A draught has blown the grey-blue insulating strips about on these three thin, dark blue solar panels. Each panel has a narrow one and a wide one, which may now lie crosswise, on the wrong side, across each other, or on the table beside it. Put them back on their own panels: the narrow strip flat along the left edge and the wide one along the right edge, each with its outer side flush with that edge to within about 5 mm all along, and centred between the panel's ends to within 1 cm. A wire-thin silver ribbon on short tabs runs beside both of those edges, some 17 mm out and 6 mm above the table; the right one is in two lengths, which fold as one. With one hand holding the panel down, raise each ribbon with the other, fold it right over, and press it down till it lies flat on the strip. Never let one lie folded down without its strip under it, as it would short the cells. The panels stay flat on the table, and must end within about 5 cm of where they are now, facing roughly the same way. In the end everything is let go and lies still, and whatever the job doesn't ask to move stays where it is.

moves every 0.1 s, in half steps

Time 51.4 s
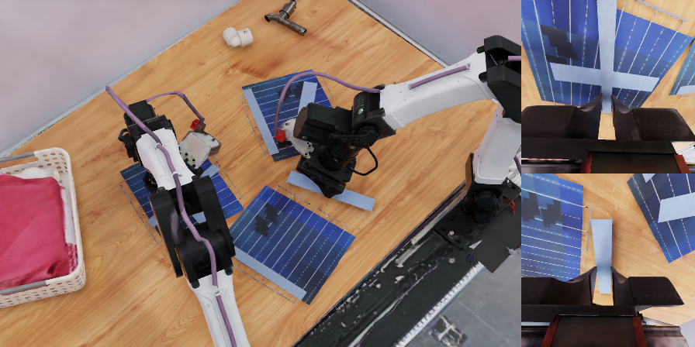C558 R525791422471595514537498593029 L443791420524595520574496433019

R492466485497508500490 L496430507516500506490
R484462485499510501490 L494424503513486506490
R478462485499510501490 L492420503512470505490
R480468487500512500490 L489426501510456504490
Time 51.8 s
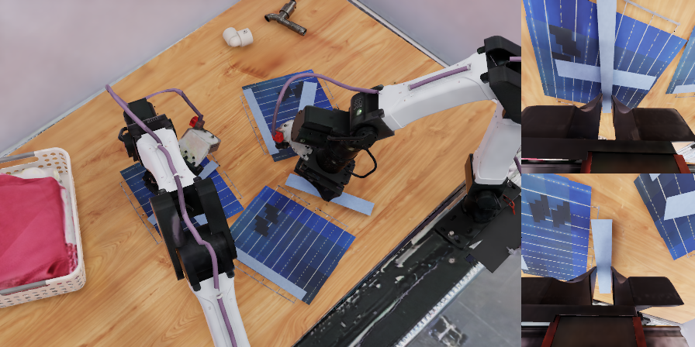C558 R523789419471595513540500592029 L443788419523595523577497436019

R484474488501512496490 L484438497509446502490
R485474489503514497490 L481446494506442503490
R484474491503514497490 L480448492506440505490
R483472492503514497490 L476448494506438505490
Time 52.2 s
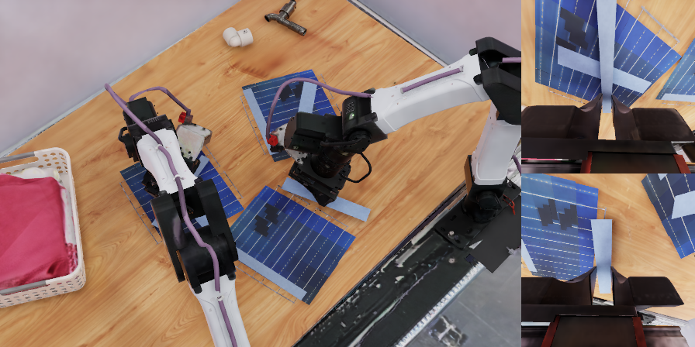C558 R521789416474596513543500590029 L443787416519595525589495455019

R483472492503514497490 L474446493507436507490
R483474492504514498490 L471444496509434505490
R484474491504514498490 L470444494510434507490
R484474491504514498490 L470446494510434507490
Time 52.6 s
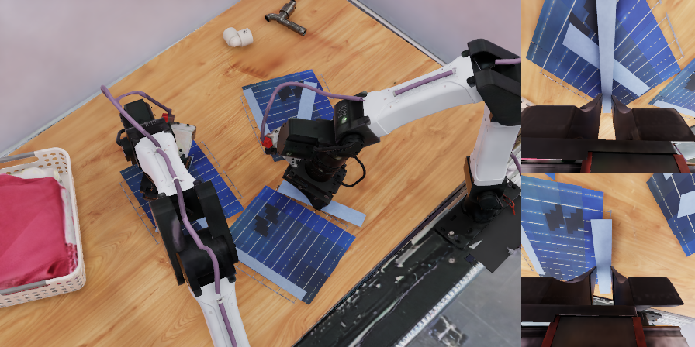C558 R519788414476596513547499588029 L441787413512595528598494480019

R483474492503514497490 L470448494509436508490
R483474492503514497490 L470448497509436508490
R483476492503514497490 L470448497509436508490
R485476492504514498490 L471450496509436508490
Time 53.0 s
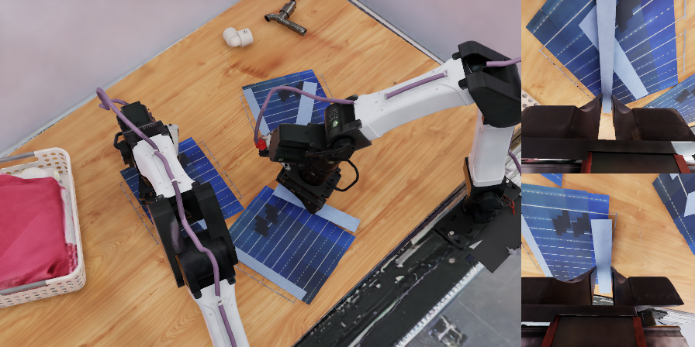C558 R516788411478597514551499586029 L441787410505596528600493506019

R485476492504514498490 L470448494509434508490
R485478492504514498490 L470448494509434508490
R483478492503514497490 L469450496509434508490
R484482494503514497490 L470452494509434508490
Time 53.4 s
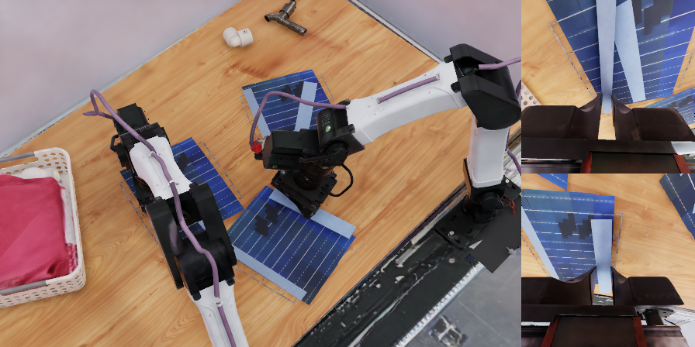C558 R514789409480597514555499584029 L440787407498596526595494532019

R488486495504514496490 L471454496509436508490
R494492500506510497490 L474464498509450508490
R497496503506508497490 L478468504508466510490
R497496506506506500490 L479472505509478511490
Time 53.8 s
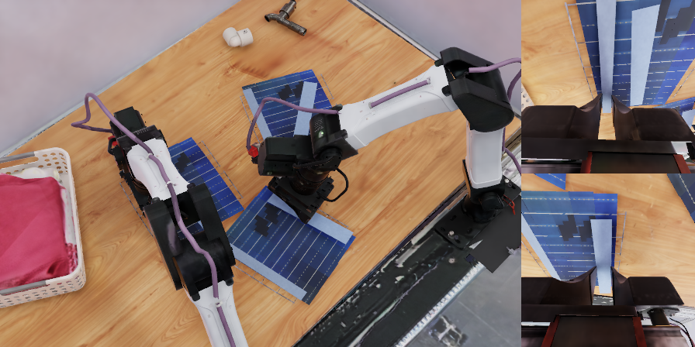C558 R513791408483597514558498582029 L440788405494597524587493549019

R496496507506504500490 L479476508509484511490
R496498507506504500490 L480480507508488510490
R496500507506504500490 L480480507508490510490
R498502509506504500490 L479482508506490511490
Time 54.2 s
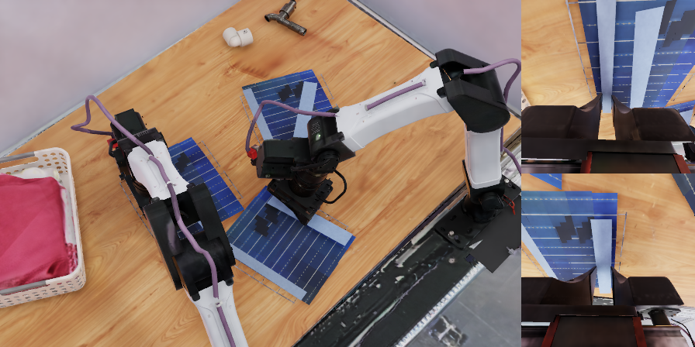C558 R513792408484598515558497581029 L440789405493597525586493551019

R498498509506502500490 L480482507505492510490
R499494507506502500490 L480478507505492510490
R500492508506502500490 L480478507505492510490
R500490508506502500490 L480478507505492510490
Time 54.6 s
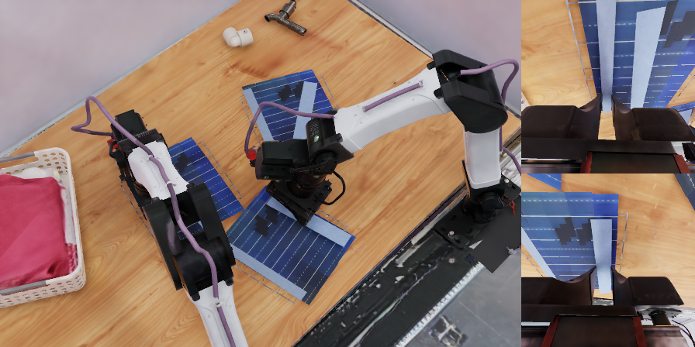C558 R513793408484598515558497581029 L440789405493597525586493551019

R500490508506502500490 L480478507505492510490
R500490508506502500490 L482478505505492510490
R502490507 L483478506505492507490
R502490504 L486478506506494505490
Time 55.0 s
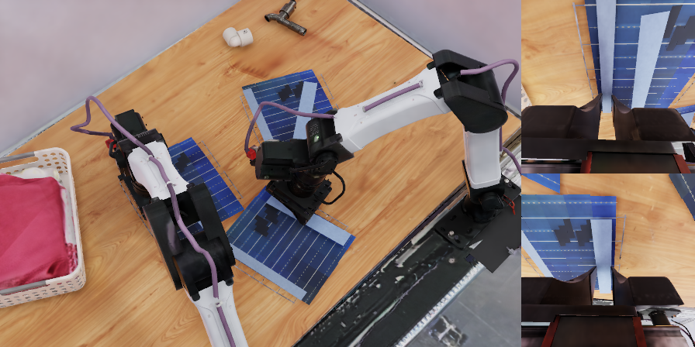C558 R513793408484597516558496581029 L439789405490596524585495553019

R501490501 L489478506504496504490
R500490500 L492478506506498503490
R497490500 L495480509506500503490
R494490500 L498480509
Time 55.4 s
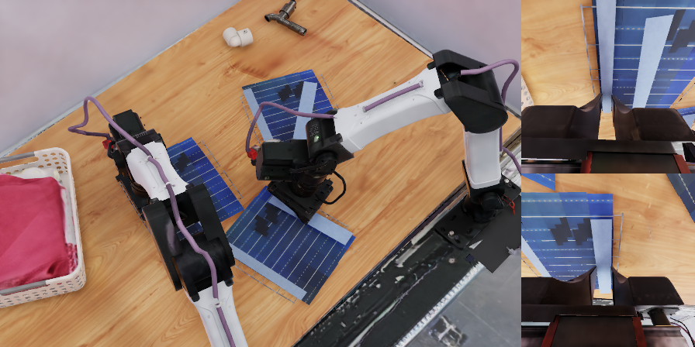C558 R513793409485597517559494581029 L438789405489596525584496555019

R494492500 L498482509
R496494499 L500488506
R497496500 L500496503
R497496500 L503504500
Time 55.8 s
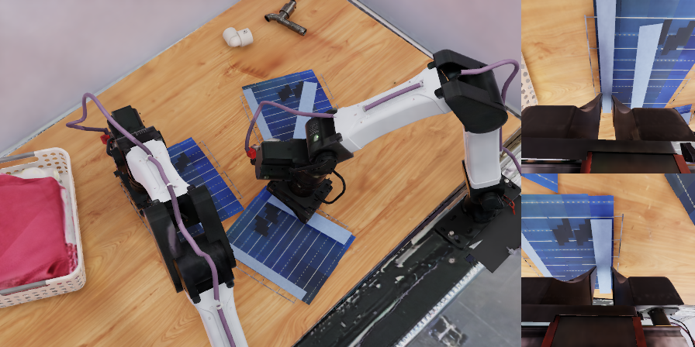C558 R513793409485597517559495581029 L438786406487595527584496554019

R497496500 L504506498
R499496499 L504506498
R499496499 L503506497
L501506499
L501506499
L501506499
L501504499
L501504499
R496502507 L496508499
R494506513 L493512499
R490510517 L490514499
R490512517 L487516499
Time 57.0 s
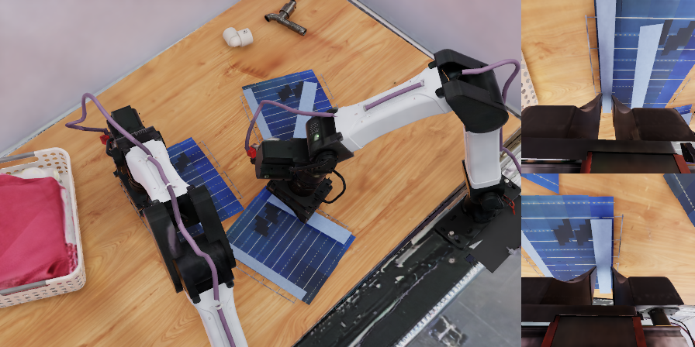C558 R513792409485597517559495581029 L437786405487595527584496555019

R489514515 L490520499
R492520512 L493526502
R493522507 L496530502
R495524506 L497534500
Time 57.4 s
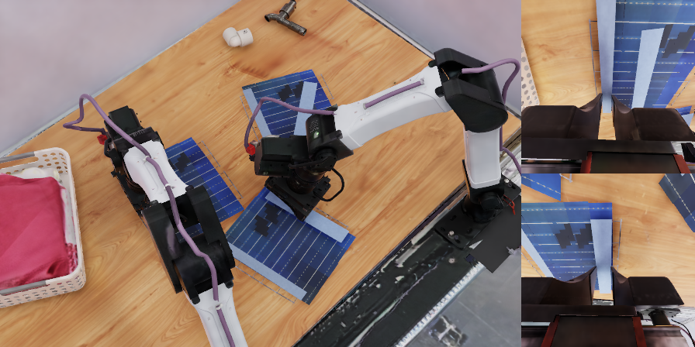C558 R512792410483597518560496580029 L436786406486595528583495555019

R499526507 L499536499
R502526507 L500536494494502497490
R503528506 L502538491494502497490
R505528507 L502538489493502496490
